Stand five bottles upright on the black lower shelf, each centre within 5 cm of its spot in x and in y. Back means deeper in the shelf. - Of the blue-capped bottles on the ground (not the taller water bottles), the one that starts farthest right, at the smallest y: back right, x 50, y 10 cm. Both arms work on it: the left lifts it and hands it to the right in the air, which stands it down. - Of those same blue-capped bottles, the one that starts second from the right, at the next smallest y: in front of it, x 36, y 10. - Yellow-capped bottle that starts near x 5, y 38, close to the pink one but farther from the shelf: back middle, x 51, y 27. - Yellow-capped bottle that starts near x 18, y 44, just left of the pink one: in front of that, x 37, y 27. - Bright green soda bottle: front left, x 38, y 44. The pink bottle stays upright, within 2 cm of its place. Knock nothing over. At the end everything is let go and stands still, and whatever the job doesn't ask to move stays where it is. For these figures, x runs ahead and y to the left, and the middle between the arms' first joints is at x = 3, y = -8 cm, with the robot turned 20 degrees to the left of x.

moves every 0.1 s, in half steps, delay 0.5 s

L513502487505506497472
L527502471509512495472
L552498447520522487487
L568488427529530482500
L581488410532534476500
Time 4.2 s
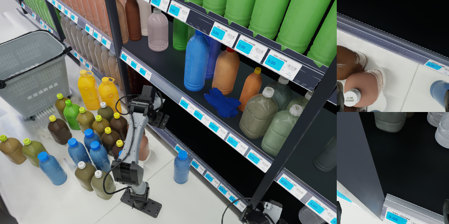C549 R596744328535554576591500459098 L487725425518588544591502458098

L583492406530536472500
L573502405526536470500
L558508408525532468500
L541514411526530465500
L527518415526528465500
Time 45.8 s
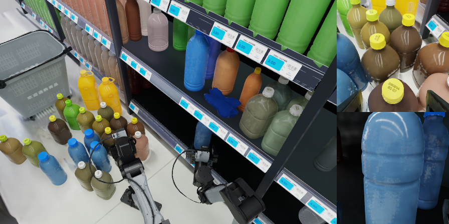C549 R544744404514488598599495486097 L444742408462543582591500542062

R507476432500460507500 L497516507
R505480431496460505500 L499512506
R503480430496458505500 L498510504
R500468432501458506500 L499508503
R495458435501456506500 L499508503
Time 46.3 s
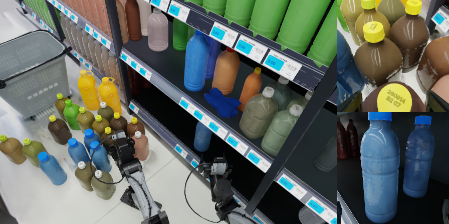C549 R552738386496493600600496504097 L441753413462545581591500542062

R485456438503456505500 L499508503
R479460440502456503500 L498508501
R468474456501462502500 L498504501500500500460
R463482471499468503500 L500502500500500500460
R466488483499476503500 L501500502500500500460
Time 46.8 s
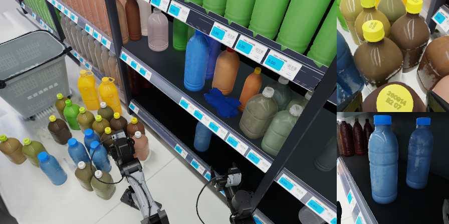C549 R560735372481496598598498519097 L441753414462545581591500543062

R482490490499488503500 L500502500500500500471
R491490494499494503500 L499502498500500500472
R495490496 L499502498500500500472
R498492497 L499472498504500502490
R499496498 L496444498507500503490
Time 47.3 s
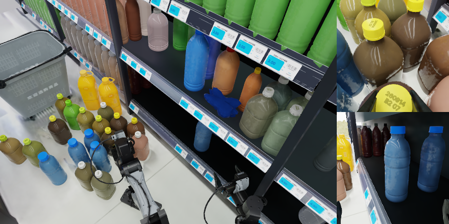C549 R560731365465495594594498535097 L441754414462545581590500543029

L492420495510500505490
L491398496514500508490
L494400501518502510490
L498402504522504512490
L499404506523506514490
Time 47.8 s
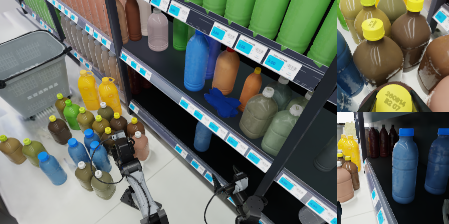C549 R558730363461495592592499539097 L441754414462546580590500543029

L501408506523506514490
L501408506521506515490
L501408506521504515490
L500410507523504514490
L498412508523502514490
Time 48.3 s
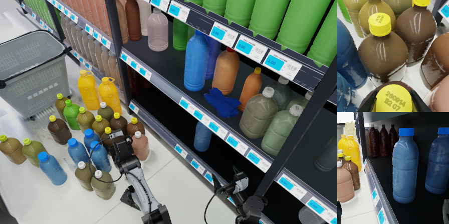C549 R558729363461495592592499539097 L439754412462552577589499545029

L500420507521502511490
L500438504517502508490
L501464502512502504490
L500490500
L501480497496500498490
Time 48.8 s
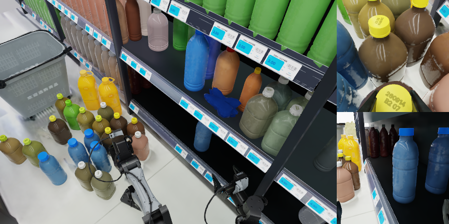C549 R558729363461495592592499539097 L439752412462551577590500544029

L500458496492500495490
L500416496491500496490
L496386498493500497490
L496360500500500500490
L495352503504500502490
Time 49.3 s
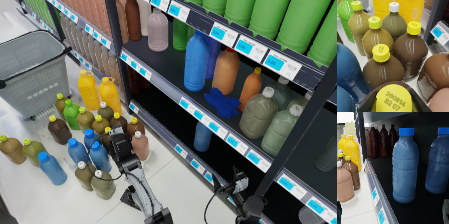C549 R558729363461495592592499539097 L439742413461542582590500543029

L498356504507500503490
L496362505507500503490
L516378511509508504490
L534390517512516504490
L567440524517530504490
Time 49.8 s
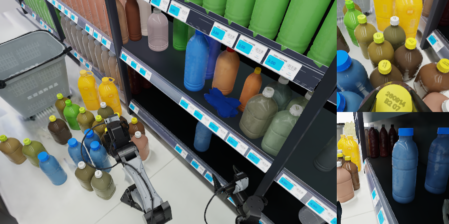C549 R558729363461495592592499539097 L439721412462547580590500543029

L592486530518542503490
L605520534519546500490
L606542531518546498490
L603554533514544496490
L599556538511540495490
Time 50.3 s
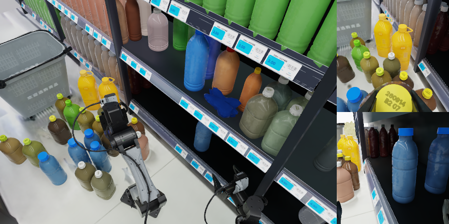C549 R558729363461495592592499539097 L443689413464535587593501538029

L595552540513538494490
L596548542516538495490
L593562544518536491490
L592576546518536491490
L578606543515534491490
